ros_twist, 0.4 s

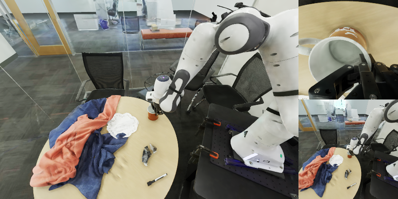R 535 -97 74, 8 -3 -100, -88 47 -8, 8. Camera 353 450 805, 29 -65 -71, -91 -41 1

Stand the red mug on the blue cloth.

twist: {linear: {x: -0.003, y: 0.002, z: 0.000}, angular: {x: -0.01, y: 0.01, z: -0.01}}
gripper: {position: 0.000}
